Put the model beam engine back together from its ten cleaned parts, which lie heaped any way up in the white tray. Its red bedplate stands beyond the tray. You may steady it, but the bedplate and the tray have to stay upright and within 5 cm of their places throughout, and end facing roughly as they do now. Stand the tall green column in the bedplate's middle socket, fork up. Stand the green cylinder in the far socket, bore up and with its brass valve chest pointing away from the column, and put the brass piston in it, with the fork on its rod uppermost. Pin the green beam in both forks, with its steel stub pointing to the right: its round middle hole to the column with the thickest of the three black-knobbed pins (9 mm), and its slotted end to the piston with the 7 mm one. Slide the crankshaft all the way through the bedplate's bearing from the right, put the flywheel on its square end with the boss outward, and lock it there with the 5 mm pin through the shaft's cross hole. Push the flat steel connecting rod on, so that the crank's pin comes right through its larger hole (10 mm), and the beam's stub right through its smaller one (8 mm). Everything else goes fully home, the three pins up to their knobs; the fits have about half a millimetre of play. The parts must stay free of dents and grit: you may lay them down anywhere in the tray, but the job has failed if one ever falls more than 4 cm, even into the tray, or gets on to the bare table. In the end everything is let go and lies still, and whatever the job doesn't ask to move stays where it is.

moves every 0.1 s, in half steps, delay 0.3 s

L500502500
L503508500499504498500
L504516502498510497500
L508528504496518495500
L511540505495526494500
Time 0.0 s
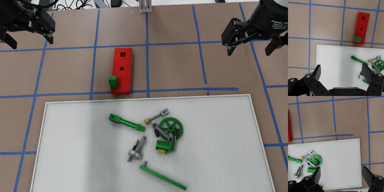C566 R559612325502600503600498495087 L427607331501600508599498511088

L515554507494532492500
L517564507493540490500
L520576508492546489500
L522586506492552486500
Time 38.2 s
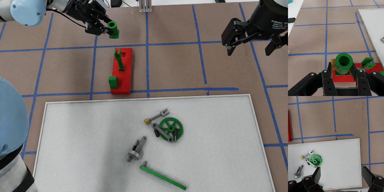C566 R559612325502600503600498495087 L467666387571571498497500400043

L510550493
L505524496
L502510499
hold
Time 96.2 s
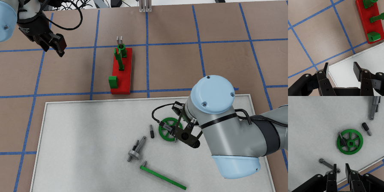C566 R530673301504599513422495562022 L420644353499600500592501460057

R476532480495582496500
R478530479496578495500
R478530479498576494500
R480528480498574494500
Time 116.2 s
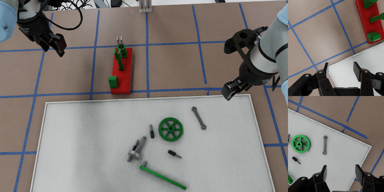C566 R563648315500600501589500545064 L420644353499600500592501460057

L584544462486502501500
L666588415472504503500
L746636349457506509500
L714618363463506510500
L658590391471504508500
L679604344464506516500
L707624281457510526500
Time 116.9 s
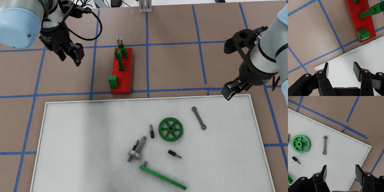C566 R563648315500600501589500545064 L444656341498599487591496458057

L676608306463510524500
L629580348472508520500
L626586313473510527500
L625592277471512535500
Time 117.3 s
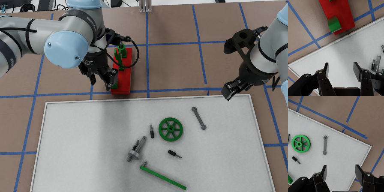C566 R563648315500600501589500545064 L463667323491596474590496457057

L601576309478510531500
L590572300479510532500
L563556338484510529500
L542540384488506521500
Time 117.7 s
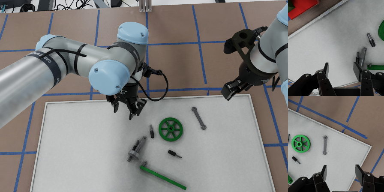C566 R563648315500600501589500545064 L479677300479591463588501453057

L523524426493504515500
L511514460496502508500
L505508479
L502504489
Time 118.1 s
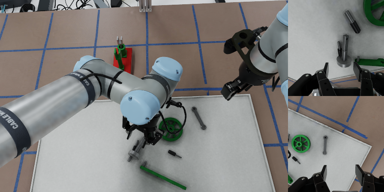C566 R563648315500600501589500545064 L486683283468585459586508450057

L501504494
hold
hold
hold
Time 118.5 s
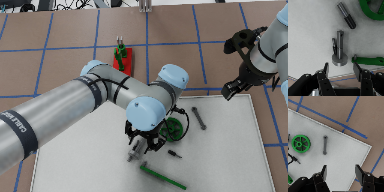C566 R563648315500600500589500545064 L487684280467585458586509449057

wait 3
L496506498500500500505
L493512493500500500505
L489518491500500500505
L489522491500500500505
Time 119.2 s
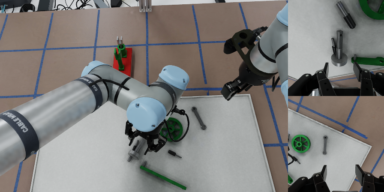C566 R563648315500600500589500545064 L487685280466584458586509449057

L489522491
L491520491
L491518491
L491518491
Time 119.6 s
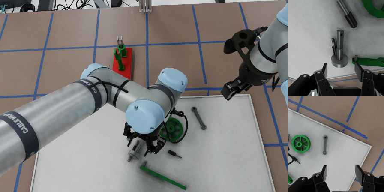C566 R563648315500600500589500545064 L486687279466584458586509449062

L493516493
L493516493
L495514494
L495514494
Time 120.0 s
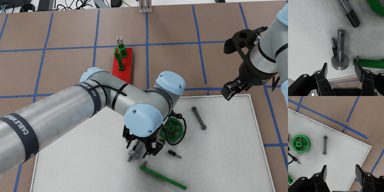C566 R563648315500600500589500545064 L485689278466584458586509449062

L496510495
L496510495
L496508498
L496508498
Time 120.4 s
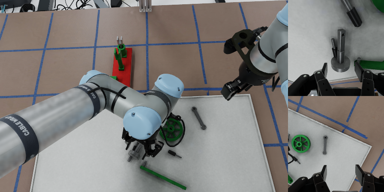C566 R563648315500600500589500545064 L484691277466584458586509449062

L496508498
L498508497
L498508497
L498508497
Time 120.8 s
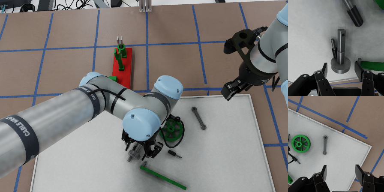C566 R563648315500600500589500545064 L484692276466584458586509449062

L498508497
L498508497
L498508497
L496506498
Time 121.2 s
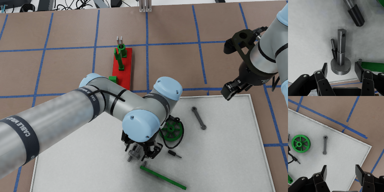C566 R563648315500600500589500545064 L483693276466584458586509449062

L496506498
L497506500
L499504498
hold
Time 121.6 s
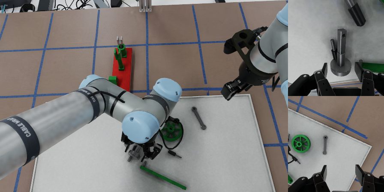C566 R563648315500600500589500545064 L483693275466584458586509449062

hold
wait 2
L501500502500500500460
L501500502500500500460
L501500502500500500460
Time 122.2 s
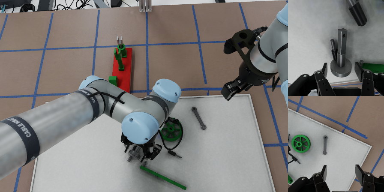C566 R563648315500600500589500545064 L483694275466584458586509449062

hold
L501498502502500499460
L500498500502500499460
L500498500500500500460
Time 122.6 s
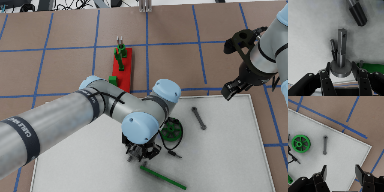C566 R563648315500600500589500545064 L483694275466584458586509449046

L500498500500500500460
hold
hold
hold
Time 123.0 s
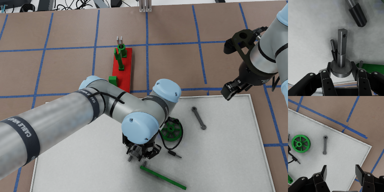C566 R563648315500600500589500545064 L483693275466584458586509449046

hold
L500490500
L500480500
L500456500
L500436500
L500444500
L500458500
L500476500
L500488500
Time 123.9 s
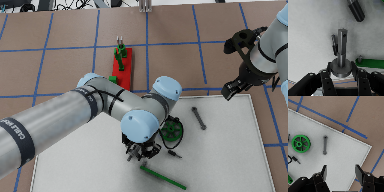C566 R563648315500600500589500545064 L483688275466584458586509449046

L500496500
hold
hold
L500504500
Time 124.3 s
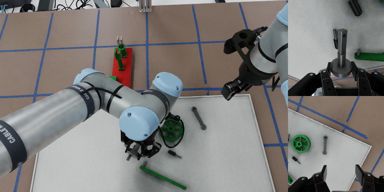C566 R563648315500600500589500545064 L483685275466584458586509449046

L500504500
L500504500
L500504500
hold
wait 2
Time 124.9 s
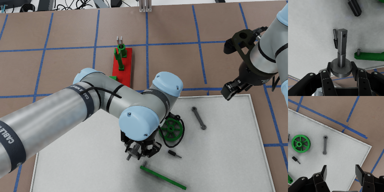C566 R563648315500600500589500545064 L483685276467585458586509449046

hold
hold
hold
L499498498500494500490
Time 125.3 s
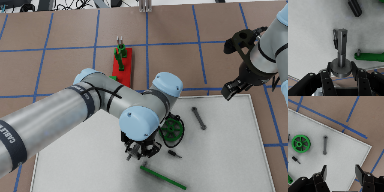C566 R563648315500600500589500545064 L483685275466584458586509449046

L494498492496480501490
L487494482487456502490
L483488473479428505490
L484478467469400508490
L491464470459374512490
L499446478448352517490
L509428499439338522490
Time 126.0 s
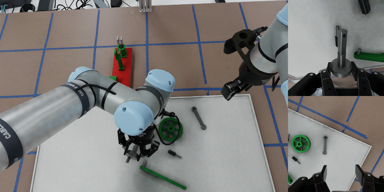C566 R563648315500600500589500545064 L481684272478580444596507473046

L518412524428328527490
L521400556419326528490
L519394588411330527490
L510394613409338524490
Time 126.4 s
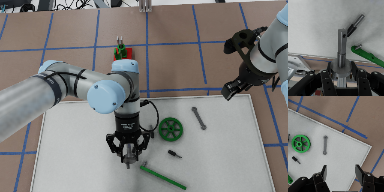C566 R563648315500600500589500545064 L481679270511566426595514527046

L498398630410354518490
L487410633416372514490
L480426623428396510490
L479446597445424505490
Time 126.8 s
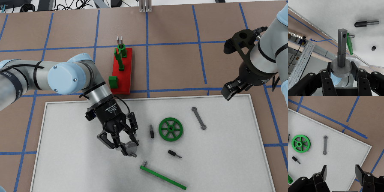C566 R563648315500600500589500545064 L484665282562540433550546574046

L484464566465452503490
L488478538480472502490
L494488519490486500490
L497494510496492501490
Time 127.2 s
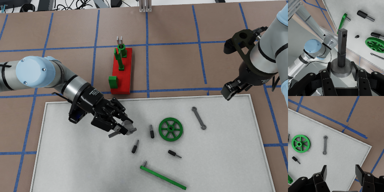C566 R563648315500600500589500545064 L482658294582527451521566572046

L498496504
L500496503
hold
hold
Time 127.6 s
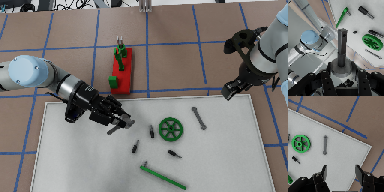C566 R563648315500600500589500545064 L481657296585526453518568571046

hold
hold
hold
hold
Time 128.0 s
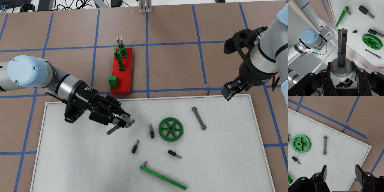C566 R563648315500600500589500545064 L481656296585526454517568571046

R496502501500496500500
R481504504503486500500
R459506508507470503500
R429510511512452503500
R399516511516432506500
R371518509522414506500
R346518505526398508500
R323518497530386508500
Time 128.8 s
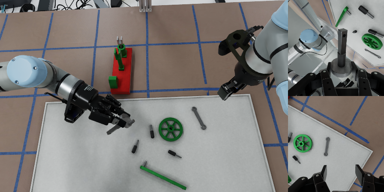C566 R556649316498600505580499560064 L481656296585526454517568571046

R307516486535376507500
R294514471539368506500
R286510457541364505500
R286508442544362506500
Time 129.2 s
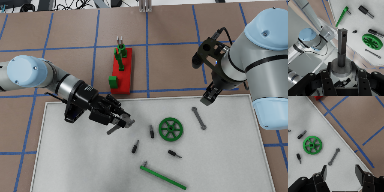C566 R539650317491599513551493586064 L481656296585526454517568571046

R291504429545366504500
R300502417545370504500
R317498410545380504500
R338498409542392504500
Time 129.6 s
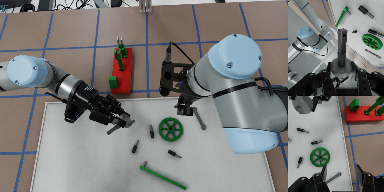C566 R510651311477595523491475596064 L481657296585526454517568571046

R362496415537406503500
R389496425531424502500
R421498441523446501500
R449500460516466501500
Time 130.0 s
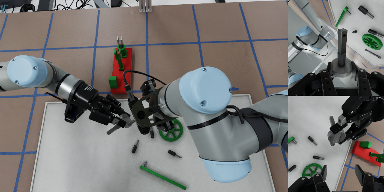C566 R492651302465590525454460579064 L481657296585526454517568571046

R471502477508480501500
R485504486504490499500
R493504493
R496504495
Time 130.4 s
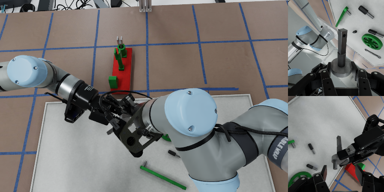C566 R483650296459587525439453563064 L481657296585526454517568571046

R499504498
hold
hold
hold
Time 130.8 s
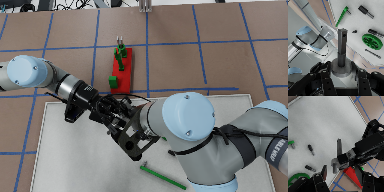C566 R482650295458587525437452561064 L481657296585526454517568571046

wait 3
R497504502489500505492
R495510504481500508492
R494512505477498509492
R490514507475498510490
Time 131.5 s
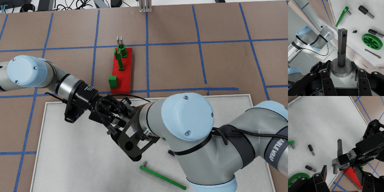C566 R482651295459588525437453562064 L481657296585526454517568571046

R490514507474498512500
R490514507474498512500
R493512507477500509500
R492512506485500506500
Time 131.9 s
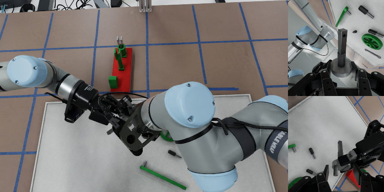C566 R481652295455588516438456566056 L481657296585526454517568571046

R494510505491500504500
R492510503
R492510503
R494510502
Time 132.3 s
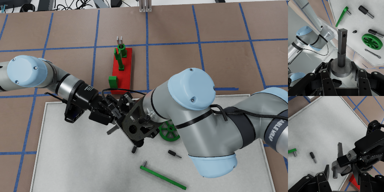C566 R480654296452587508440460569054 L481657296585526454517568571046

R494508502
R494508502
R494506502
R496508501
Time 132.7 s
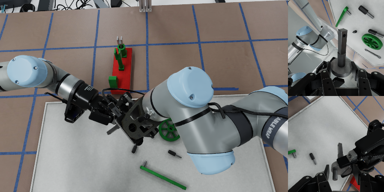C566 R479655296451587508440460569054 L481657296585526454517568571046

R496508501
R496506501
R494508499
R494508499
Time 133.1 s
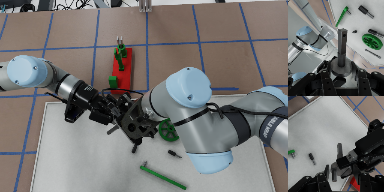C566 R478656296451587508440460569054 L481657296585526454517568571046

R494508499
R496508501
R497508500
R497506500
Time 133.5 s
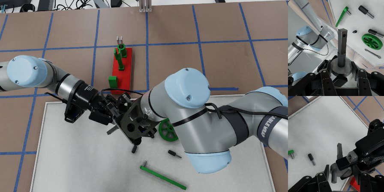C566 R478657297451587508440460569054 L481657296585526454517568571046

R497504500
hold
hold
hold
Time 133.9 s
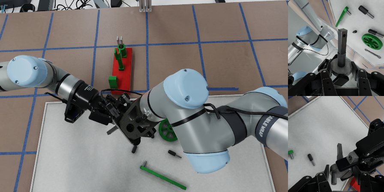C566 R478658297451587508440460569054 L481657296585526454517568571046

hold
R500500500500500500460
R500500500500500500460
R500500500500500500460
hold
R500500500500500500460
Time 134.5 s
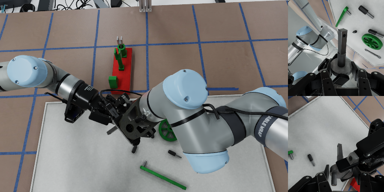C566 R477658297451587508440460569054 L481657296585526454517568571046

R500500500500500500460
R500500500500500500460
hold
hold
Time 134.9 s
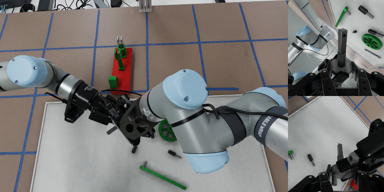C566 R477658297451587508440460569046 L481657296585526454517568571046

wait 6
L500500500500500500514
L500500500500500500514
L500500500500500500514
L500500500500500500514
L500500500500500500513
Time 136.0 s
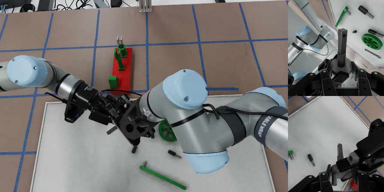C566 R477658296451587508440460569046 L481657296585526454517568571046

hold
hold
hold
hold
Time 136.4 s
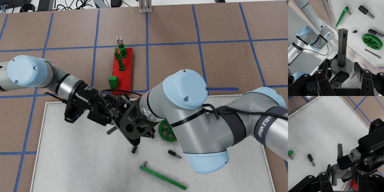C566 R477658296451587508440460569046 L481656296585526454517568571060

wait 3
L489498505
L480494510
L470492517
L465488520
L462488520
L462490520
L466490517
L470492517
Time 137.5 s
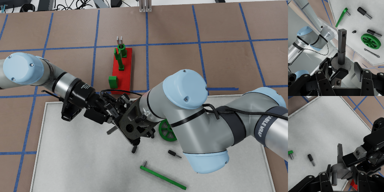C566 R477658296451587508440460569046 L478655298585526454517568571060

L456472524
L440454533
L449458529
L461466521
